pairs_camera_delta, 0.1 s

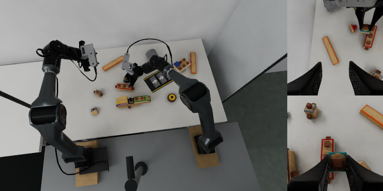R -97 -97 927, -60 26 76, 14 -90 41, 30. L -248 -188 808, 44 -5 90, 20 98 -4, 49. Camera 908, -2 -37 -93

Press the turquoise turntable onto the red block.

R: position x=-7 y=+21 z=+3 rotation rx=-5.0 ry=-2.0 rz=-0.7 grip=-30 | L: position x=+0 y=+0 z=+0 rotation rx=+0.0 ry=+0.1 rz=-0.1 grip=-1
